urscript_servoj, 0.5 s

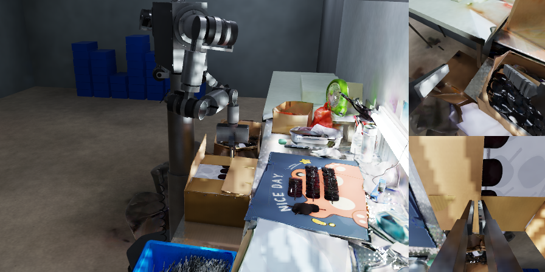R joints 81 -90 47 97 -5 -86 -14, 174 -297 219, 4 6 -100, -84 55 0, 6. L joints -80 -90 106 -95 23 40 -25, 509 431 291, 75 1 -67, -1 -100 -3, 78. Torso joints 375. Base. Camera -570 -1796 923, 35 87 -34, 93 -37 0
servoj([1.4062, -1.5676, 0.8221, 1.7003, -0.0936, -1.5036, -0.2505]) # right
rq_move(235) # right
servoj([-1.3991, -1.5786, 1.8568, -1.6582, 0.3978, 0.7049, -0.4311]) # left
rq_move(0) # left
set_torso([0.375])
set_base([0.000, 0.000, 0.0000])

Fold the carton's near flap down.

servoj([0.7987, -1.4521, 0.7966, 2.1310, -0.3576, -1.1775, -0.2965]) # right
rq_move(238) # right
set_base([0.000, 0.000, -0.0005])
